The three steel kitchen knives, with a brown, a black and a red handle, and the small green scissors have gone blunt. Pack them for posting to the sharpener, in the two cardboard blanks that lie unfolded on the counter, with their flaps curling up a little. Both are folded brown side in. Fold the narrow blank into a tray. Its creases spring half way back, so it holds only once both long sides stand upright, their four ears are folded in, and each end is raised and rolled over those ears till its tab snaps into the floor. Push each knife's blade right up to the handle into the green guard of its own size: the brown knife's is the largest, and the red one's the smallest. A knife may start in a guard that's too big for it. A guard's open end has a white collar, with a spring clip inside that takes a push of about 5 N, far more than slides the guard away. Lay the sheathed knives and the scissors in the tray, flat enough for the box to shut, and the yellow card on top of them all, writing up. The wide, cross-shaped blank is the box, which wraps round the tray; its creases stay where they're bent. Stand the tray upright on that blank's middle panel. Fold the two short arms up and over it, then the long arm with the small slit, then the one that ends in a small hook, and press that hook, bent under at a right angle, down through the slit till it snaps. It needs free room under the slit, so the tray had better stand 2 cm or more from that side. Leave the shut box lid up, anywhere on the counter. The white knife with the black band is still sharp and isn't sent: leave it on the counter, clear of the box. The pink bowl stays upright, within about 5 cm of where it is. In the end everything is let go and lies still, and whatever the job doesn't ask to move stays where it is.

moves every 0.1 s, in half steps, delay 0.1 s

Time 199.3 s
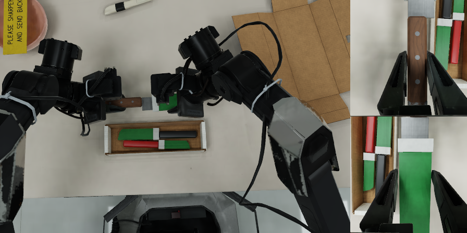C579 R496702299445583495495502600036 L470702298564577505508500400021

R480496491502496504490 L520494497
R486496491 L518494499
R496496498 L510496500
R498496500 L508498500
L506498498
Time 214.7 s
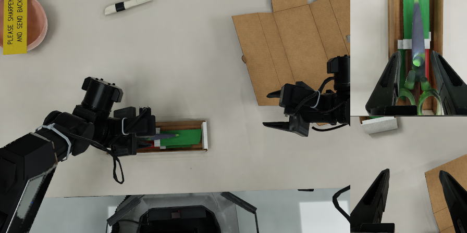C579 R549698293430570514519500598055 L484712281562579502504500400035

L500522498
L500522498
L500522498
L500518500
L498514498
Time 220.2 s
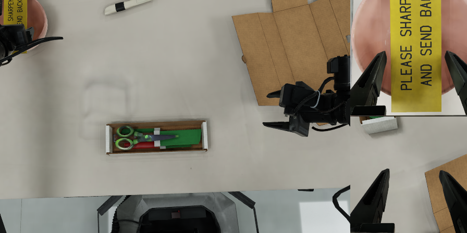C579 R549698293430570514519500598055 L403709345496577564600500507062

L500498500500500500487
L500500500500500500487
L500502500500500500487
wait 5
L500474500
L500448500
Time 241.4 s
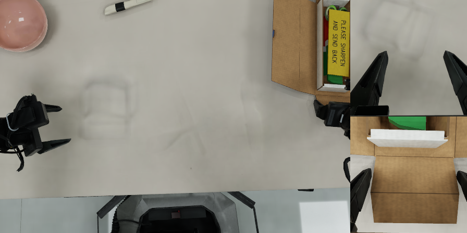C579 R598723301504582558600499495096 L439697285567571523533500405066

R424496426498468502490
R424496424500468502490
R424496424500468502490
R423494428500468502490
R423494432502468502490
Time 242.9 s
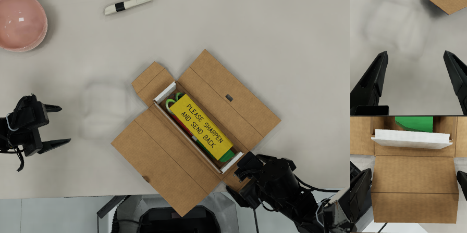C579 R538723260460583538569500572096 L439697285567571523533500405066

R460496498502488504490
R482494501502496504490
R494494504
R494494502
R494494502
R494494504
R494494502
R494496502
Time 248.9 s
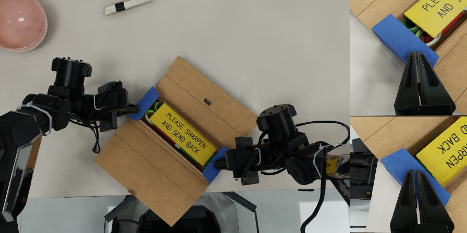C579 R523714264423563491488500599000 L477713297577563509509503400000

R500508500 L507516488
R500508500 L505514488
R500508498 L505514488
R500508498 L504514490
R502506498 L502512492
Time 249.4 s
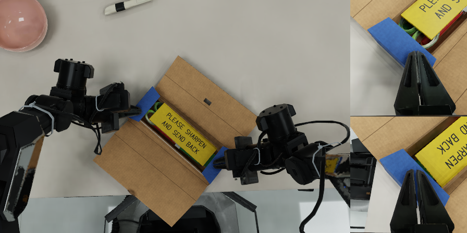C579 R522714265423563491488499599000 L478713296577563507508502400000

R502504500 L498508496
R502504500 L498508496
R502504500 L498508496
L498506496
L498506498
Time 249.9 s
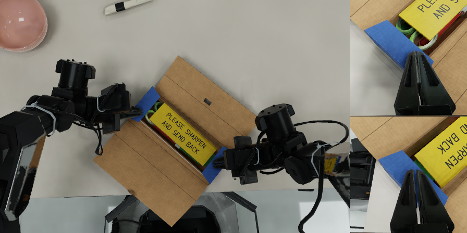C579 R522714265423564491488500599000 L479714295577563507508501400000

L498504498
L498504498
L498504498
L498504498
L498504498
L498504498
L498504498
L498504498
L498504498
R493476516500500496500 L498496498
R484452531500500494500 L498490498
R471458551504500492500 L498490498
R459472566508498494500 L498490504
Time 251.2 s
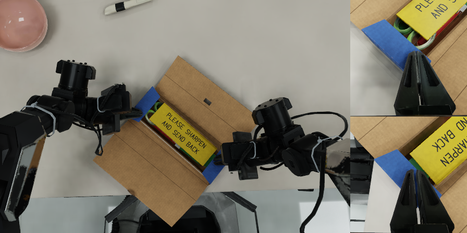C579 R522712268428569490489503599000 L479714294577564506508500400000

R456486570504498492500 L500490506
R472494543 L500490506
R470492545502498496500 L500490506
R465494554502498490500 L500490506
R454494570504498490500 L502490506
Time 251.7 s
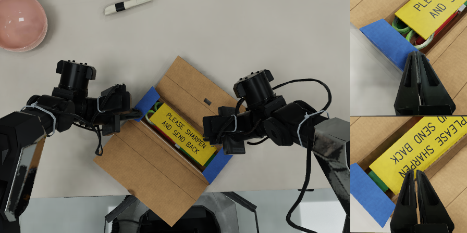C579 R516711282435576492489502599000 L478714294576564505508499400000

R468492542 L502492506
R470510537504498498500 L502492504
R470524537502498494500 L502492504
R471522529 L502492504
R477524513 L502492504
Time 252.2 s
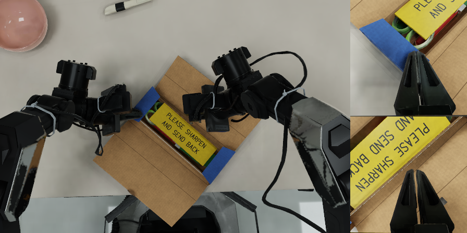C579 R509715293441581493489501599000 L478714294576565505508499400000

R482524505 L502494504
R484524505502498502500 L502494504
R486518503 L500496502
R482506495
R480494491
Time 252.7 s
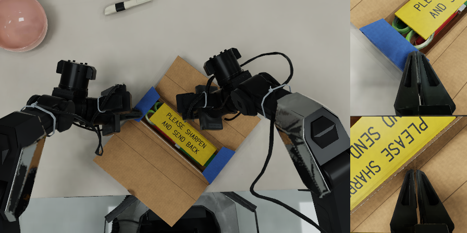C579 R507722295443582493489501599000 L478714294576565505508499400000

R479490487
R483490487
R483490487
R481488483
R483486487
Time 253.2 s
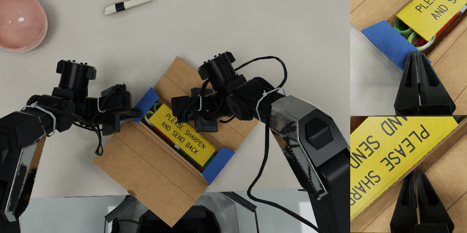C579 R505723293443582494490500599000 L479714294576565505508499400000

R486486491
R490486494
R490486496
R490486496
R492488496
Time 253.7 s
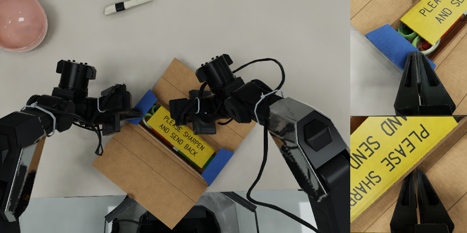C579 R504723292443582494489500599000 L479714294576564505508499400000

R494490498
R496496500
hold
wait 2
L490494500500492500500
L478486499500486500500
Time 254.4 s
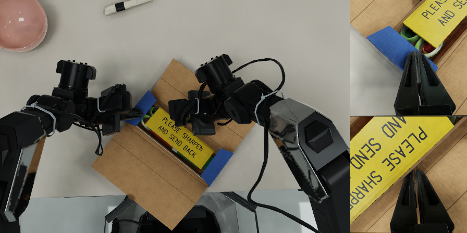C579 R503721292442581493488500599000 L478714294576564506509499400000

L472492501500490500500
L472502507
L482508505
L492516500
L498518498
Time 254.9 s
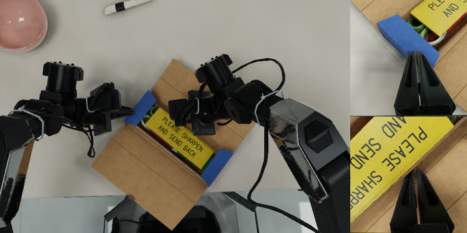C579 R503721292442581493488500599000 L474712295576564511514500401000

L500518498
R498500496 L500514498
R494500492 L500510498
R493500490 L498508498
R495500490 L498508496
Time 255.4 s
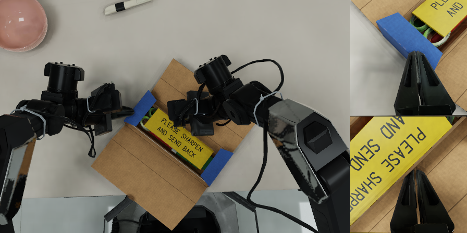C579 R502721291441580493488500599000 L474713295576564511514500401000

R498500494 L498508496
L498508496
L498508498
L498506498
L498506498
L498506498
L500506498
L498506498
L498506498
L500506498
L500506498
L500504498
L500504498
L500504498
R509470510 L500504498
R519442523 L500504500
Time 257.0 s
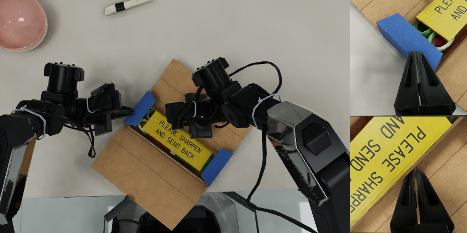C579 R502721289442581492488501599000 L474713295577563511514501401000

R534422540502502504500 L498504500
R550418551504502508500 L498504498
R588446552503502514500
R613470554501502518500 L500504498
R636488553497504516500 L500504498
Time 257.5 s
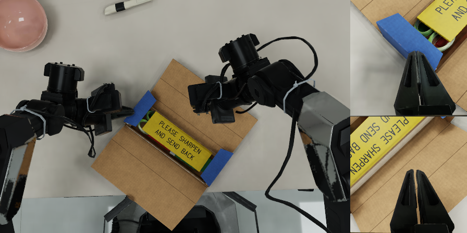C579 R514706297436577491485500599000 L474713295577563511514501401000

R634490551497502518500 L500504498
R580496536500504510500 L498504500
R531504520500506502500 L498504500
R498504504 L500504498
R500502504
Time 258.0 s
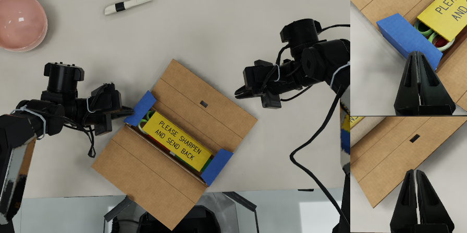C579 R534704303430571490486501599000 L474713295577563511514501401000

R502500506 L500504498
R502502506 L500504498
R502502504 L498504500
L498504500
L500504498
L500504498
L500504498
L500504500
L498504498
R506526508 L498504498
R511552517 L500504498
R504570508 L500504498
R494572494 L500504498
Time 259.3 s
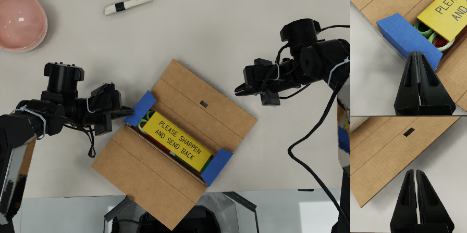C579 R535710306429570491486498599000 L474713295577563511514501401000

R473544475 L498504500
R456520462 L498504500
R454480464 L500504498
R463446470 L500504498
R461436470 L498504500
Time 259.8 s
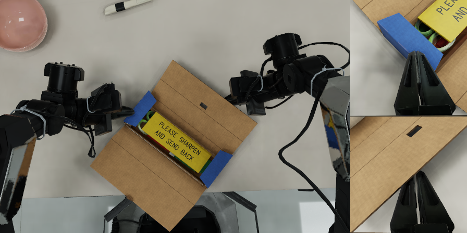C579 R529716302430570490487500599000 L474713295577563511514501401000

R458440464 L498504500
R456452454 L500504498
R459460448 L498504498
R459470442 L498504500
R457476438 L498504500
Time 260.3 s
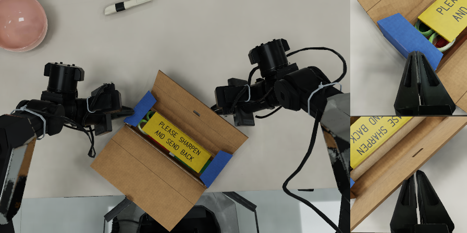C579 R519706293430571491487500599000 L474713295577563511514501401000

R457492438 L498504498
R457506438 L500504500
R467532446 L498504500
R472550453 L498504498
R486554467 L498504500
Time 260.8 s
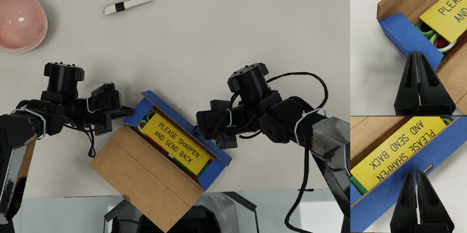C579 R510706282428569493487497599000 L474713295577563511514500401000

R495554476494500496500 L498504500
R503540484492500494500 L498474496500498502500
R505526486494500494500 L498444492500496502500
R507518488494500494500 L498440492
R507518488494500494500 L501440480506488498500
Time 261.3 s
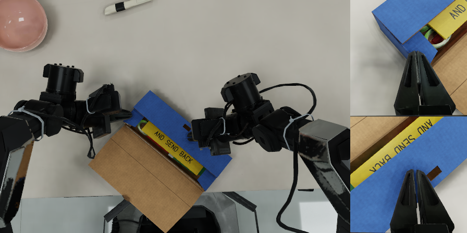C579 R508711280427568493487497599000 L472712293574566510516497401000

R507518488494500494500 L498448458506476502500
R507518488494500494500 L499456434506474502500
R507516488494500494500 L501462430506474500500
R504512490496500496500 L502470450504482498500
R502506494 L502470450506482498500
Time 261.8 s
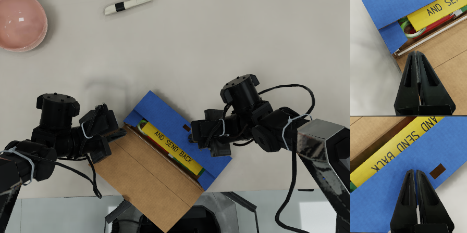C579 R508713279429569492487498599000 L470708281566571524537496407000

R502504496 L499468446508472498500
R502504496 L503470448506482496500
R502504496 L503470448508484496500
R502504496 L501470444508474496500
R502504496 L505470448506484494500
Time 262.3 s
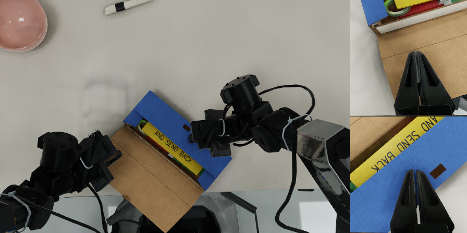C579 R508713279428569492487498599000 L468707268556574538558498419000

R502504496 L506472452508486494500
R502504496 L502474458508478494500
R502504496 L507474448506484494500
R502504496 L509474472508492492500
R502504496 L511474479508496490500
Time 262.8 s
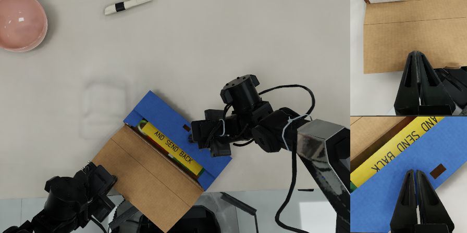C579 R508713279428569492487498599000 L466706256546575548572500430000

R502504496 L507476480506490492500
R502504496 L509476478506492492500
R502504496 L511476483506496490500
R502504496 L511476487506496490500
R502504496 L509476488506496490500
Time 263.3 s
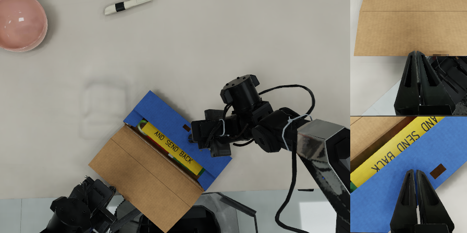C579 R508713279428569492487498599000 L465706250542574552577501437000

R502504496 L510476491506496490500
R502504496 L510478491506496490500
R502504496 L512478493506498490500
R502504496 L512480497504500490500
R502504496 L512478501504500490500
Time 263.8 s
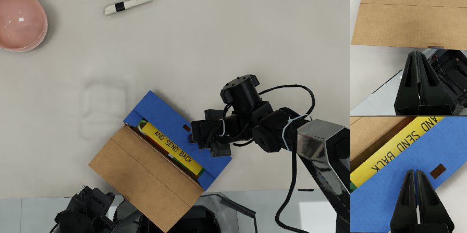C579 R508713279428569492487498599000 L465706247539573555580502440000

R502504496 L512478505504500490500
R502504496 L512480505504502490500
R502504496 L512480505504502490500
R502504496 L512480505502502492500
R502504496 L508484504502500494500
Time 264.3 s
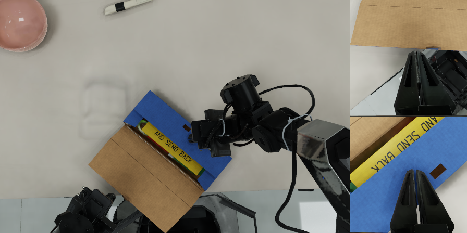C579 R508713279428569492487498599000 L465705247540572556580501440000

R502504496 L506490502
R502504496 L502496500
R502504496
R502504496
R502504496
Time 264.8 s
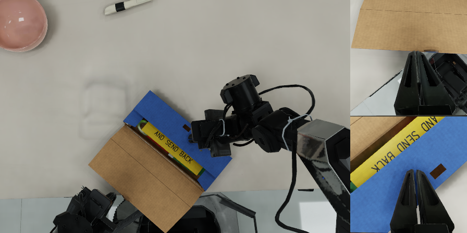C579 R508713279428569492487498599000 L466703247542571556580500440000

R502504496
R502510496 L486528495492506508500
R502514496 L474554491483512513500
R502514496 L478574501479506517500
R502514496 L494580508481502517500
R502514496 L519560529496502506500
R502514496 L536538544506500496500
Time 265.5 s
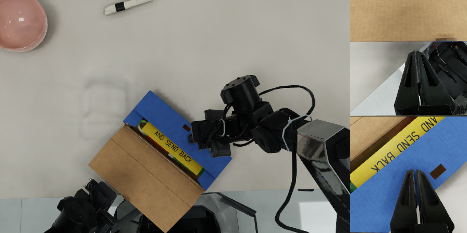C579 R508713279428569492487498599000 L465715248539580546576499435000

R502514496 L532496542510500493500
R502514496 L526462533512500491500
R502514496 L528434537517500489500
R502514496 L530430540515500489500
R502512496 L536434544508500492500
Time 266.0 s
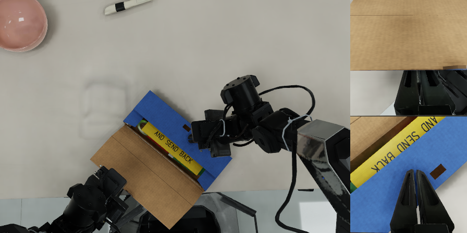C579 R508713279428569492487498599000 L471711256544574551576499436000

R502512496 L540440548506500496500
R502514496 L545448554
R502512496 L547456556
R502512496 L551468561
R502514496 L553478563
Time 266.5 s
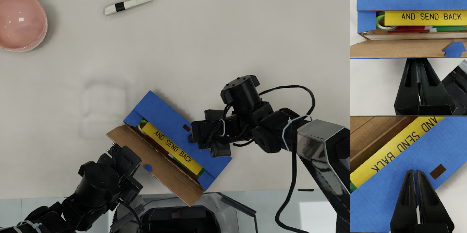C579 R508713279428569492487498599000 L481700268545571553576500435000

R502496494 L553492563
R500478494 L553500563
R519474515 L542508550
R534470548 L530514538
R541468568506502504500 L523516527
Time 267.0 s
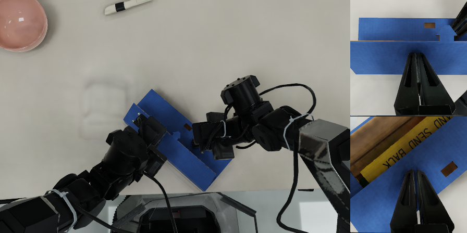C579 R511713278432572487485503599000 L492698281546570554576500435000

R538466574508504506500 L517520521
R536464574506502506500 L513520517
R531466564508502506500 L509518512
R516472547508504506500 L509520514
R505476528508502506500 L511524515
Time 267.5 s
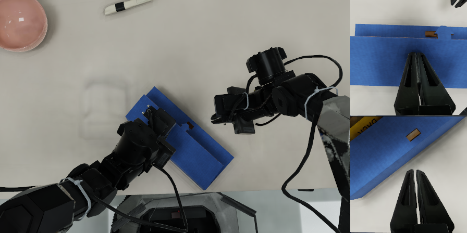C579 R522710290432572488487504599000 L496701285546570554576500435000

R485452511512510501540 L507520510
R472428501514520495540 L502514504
R466418496520514497540 L498508502
R468430496520512499540 L494492502498502502514
R474446499516516497540 L490476502498502502506
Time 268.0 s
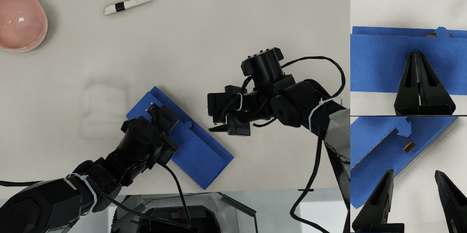C579 R519702290437577499498500600052 L497703286546570554576499435001

R470450493516516497540 L488464501
R468448492518516499528 L490454503502502500500
R468450492518514499513 L464470502502510502520
R470458493514514499500 L436488503500518502520
R472462495514512501500 L422498502498514502511
